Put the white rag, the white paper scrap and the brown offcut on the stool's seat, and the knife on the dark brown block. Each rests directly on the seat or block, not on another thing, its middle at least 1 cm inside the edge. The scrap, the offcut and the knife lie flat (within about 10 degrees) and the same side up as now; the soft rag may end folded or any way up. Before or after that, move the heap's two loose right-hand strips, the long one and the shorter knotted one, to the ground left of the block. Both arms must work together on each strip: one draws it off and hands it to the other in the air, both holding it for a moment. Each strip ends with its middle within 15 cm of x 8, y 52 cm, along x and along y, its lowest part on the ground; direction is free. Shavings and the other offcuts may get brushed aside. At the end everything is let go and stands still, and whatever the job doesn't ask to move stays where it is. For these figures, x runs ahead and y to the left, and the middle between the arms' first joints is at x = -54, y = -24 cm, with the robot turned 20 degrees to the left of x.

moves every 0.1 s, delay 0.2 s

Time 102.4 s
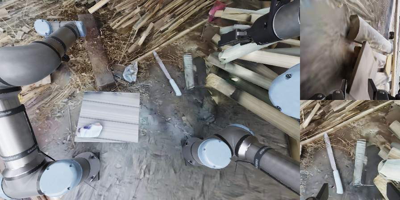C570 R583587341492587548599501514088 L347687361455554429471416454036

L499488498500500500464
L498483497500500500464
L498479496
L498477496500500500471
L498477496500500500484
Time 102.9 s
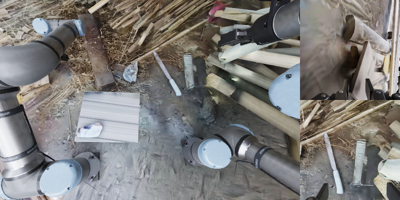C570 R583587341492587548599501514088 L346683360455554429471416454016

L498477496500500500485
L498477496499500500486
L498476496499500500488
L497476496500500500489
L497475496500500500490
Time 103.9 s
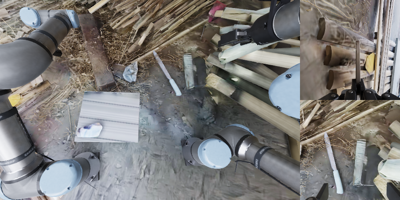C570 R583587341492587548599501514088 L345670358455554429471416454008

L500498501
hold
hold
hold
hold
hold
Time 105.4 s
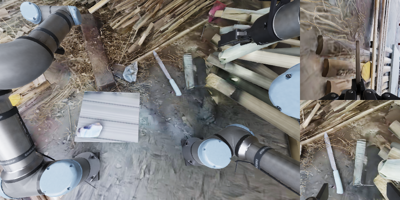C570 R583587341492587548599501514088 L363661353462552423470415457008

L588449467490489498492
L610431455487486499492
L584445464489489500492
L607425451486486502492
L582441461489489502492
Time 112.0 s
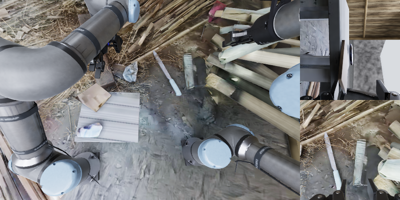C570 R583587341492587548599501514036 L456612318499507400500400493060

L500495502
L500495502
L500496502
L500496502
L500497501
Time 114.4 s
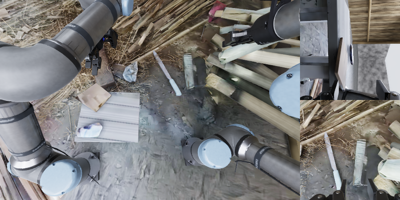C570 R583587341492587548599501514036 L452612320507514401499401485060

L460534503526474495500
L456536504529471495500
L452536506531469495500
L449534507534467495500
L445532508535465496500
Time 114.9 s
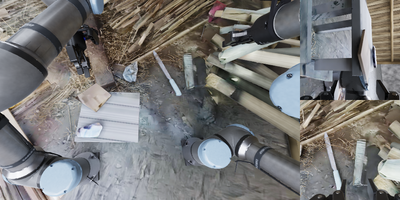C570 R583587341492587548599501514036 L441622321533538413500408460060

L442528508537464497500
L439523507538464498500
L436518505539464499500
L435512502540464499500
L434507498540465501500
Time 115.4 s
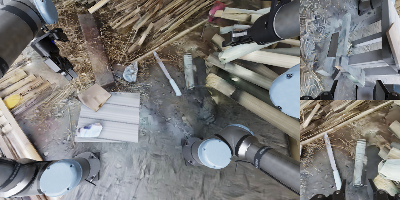C570 R583587341492587548599501514036 L423631323561562450517429432060

L434501493540466502500
L435496487539467503500
L438492482538468504500
L442488477537470505500
L447485473535472507500
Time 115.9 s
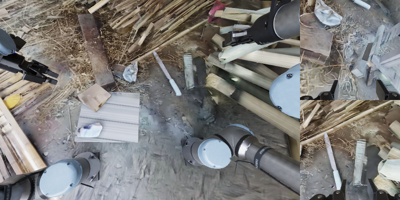C570 R583587341492587548599501514036 L404633322569573503545460420060

L453483469533475508500
L459482467530477508500
L466482466528480509500
L472483466525482508500
L478485468521485508500
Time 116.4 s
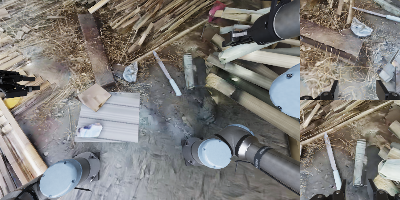C570 R583587341492587548599501514036 L388628314557568545568492427060

L483487472518488507500
L488490477514490506500
L493493483510493504500
L496495489506496503500
L498497494503498502500
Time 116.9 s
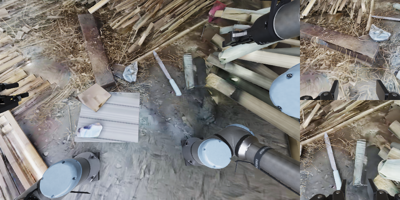C570 R583587341492587548599501514036 L382624306545561565577511437060

L500499497
L500499498
hold
hold
hold
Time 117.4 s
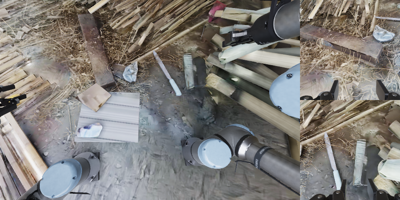C570 R583587341492587548599501514036 L382623304542560568578514439060

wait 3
R499499502
R495496509499503500500
R488491520498506501500
R480485534497510502500
R470481548496513502500
R459478563495517503500
R447478577495520503500
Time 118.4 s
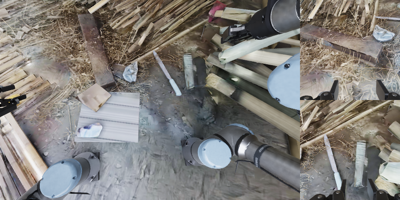C570 R580584347494588547600503508036 L382623304542560568578514439060

R434481589495524503500
R421488599495527503500
R436493578497521502500
R426501583497523502500
R416510587498524502500
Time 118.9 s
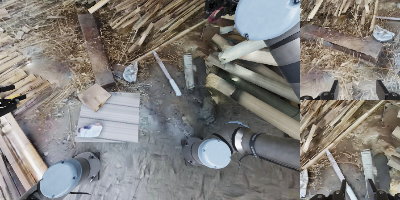C570 R562578372501590543599506485036 L382624304542560568578514439060

R399521597499527502500
R417521577500522501500
R407532579501523501500
R399543578502525500500
R418537561502519500500
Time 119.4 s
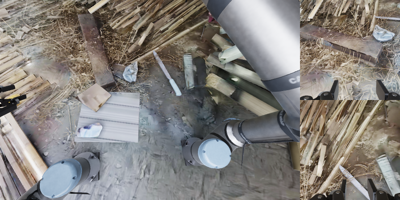C570 R538582397510591541592507462036 L382624304542560568578514439060

R407549562503521500500
R401560560504522500500
R420550546503518500500
R413561545504519500500
R410569542505520501500
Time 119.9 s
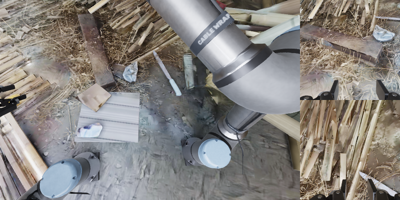C570 R510596417519590540581509442036 L382623304542560568578514439060

R406578539506520501500
R425564529505516500500
R429566524506515500500
R435564519506514500500
R440563515506513500500
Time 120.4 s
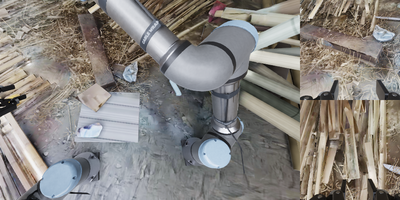C570 R485616428526588540569512429036 L382623304542560568578514439060

R448556512506511500500
R460544508504509500500
R474529504503506500500
R485518502502503500500
R492510501
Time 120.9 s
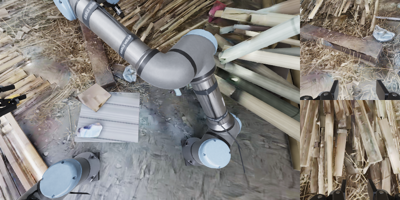C570 R470632433531586542560517422036 L382623304542560568578514439060

R496505500
R498503500
R499502500
R500502500
hold
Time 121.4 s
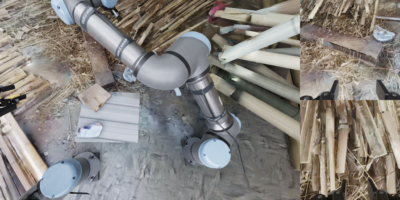C570 R468634433531585542559518421036 L382623304542560568578514439060

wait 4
R503506501501502497500
R512521505504506491500
R523539509508510481500
R531552514514513473500
R533558516518512468500
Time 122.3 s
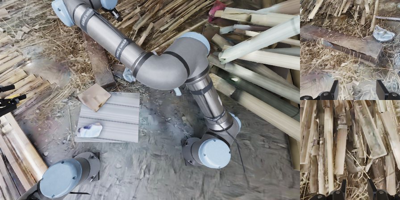C570 R471639434539581543557515419036 L382623304542560568578514439060

R529555517520510467500
R521543514518506473500
R512529510513503481500
R506516506508501489500
R503508503505500494500
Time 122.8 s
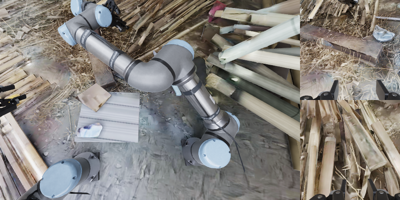C570 R478653438564559550553513416036 L382623304542560568578514439060

R501504502502500497500
R500502501
hold
hold
hold
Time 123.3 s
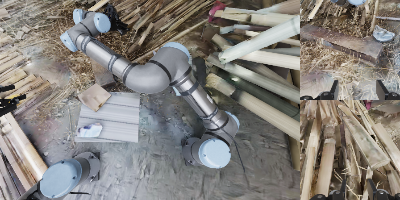C570 R479656439567554551554513417036 L382623304542560568578514439060

hold
hold
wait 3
R511509509
R532525526
R545533533
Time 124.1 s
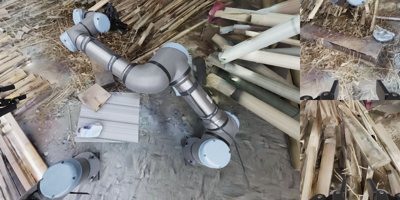C570 R479655439567554552554514417036 L382623304542560568578514439060

R541528530
R530519521
R518510512
R510504506
R507503503
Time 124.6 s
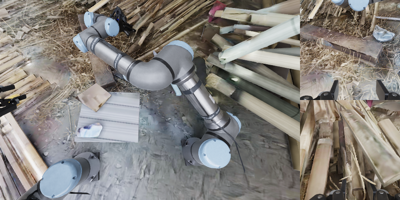C570 R489663447566554552554514417036 L382623304542560568578514439060

R504503501
R504502500
R503502500
R503502500
R503502500
R503502500
R503502500
R503502500
R503502500
R503502500
R503502500
R503502500500500500464
R503501500500500500464
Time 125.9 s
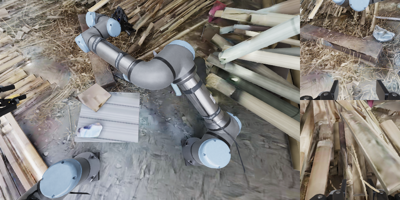C570 R489663447566554552554514417036 L382623304542560568578514439060

R503501500500500500464
R503501500
R501499500500500500476
R501499500500500500477
R501499500500501500477
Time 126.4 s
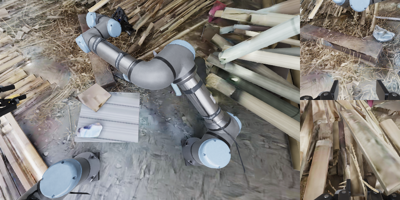C570 R490664447566554552554514417023 L382623304542560568578514439060

hold
hold
hold
hold
R499502500
R500502500
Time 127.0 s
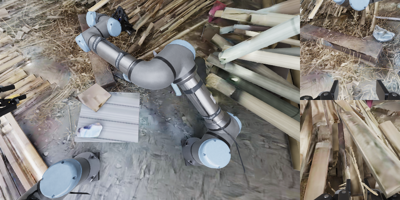C570 R490663447567554551553514416023 L382623304542560568578514439060

hold
hold
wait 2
R495501496498499502490
R490501493497499505490
R485501490495498507490
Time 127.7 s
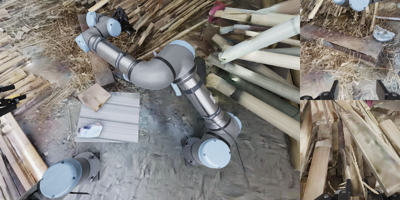C570 R490664447567554551553514416023 L382623304542560568578514439060

R481501487494498509490
R480501487494498509490
R479501487491497514490
R479500487488496518490
R478499487485495523490
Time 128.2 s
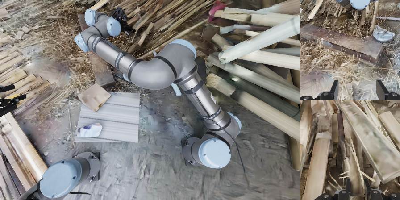C570 R486665444561562549553514417023 L382623304542560568578514439060

R479499487483494525490
R478498487482494527490
R478498487482494527490
R483497490486495522490
R484497491487495520490
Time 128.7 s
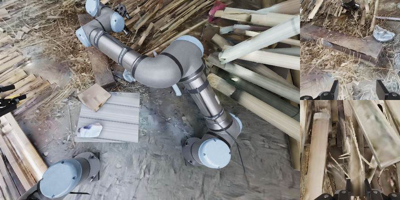C570 R479666440541582540554513417023 L382623304542560568578514439060

R485497491487495519490
R486497492488496518490
R486497492488496518490
R487496492489496517490
R487496493490496516490
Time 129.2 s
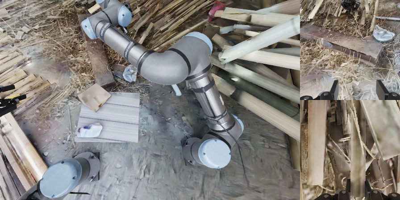C570 R475667437521593528556512418023 L382623304542560568578514439060

R489495494491497515490
R490496494492497513490
R491496495492497512490
R491496495493498511490
R492496496494498510490
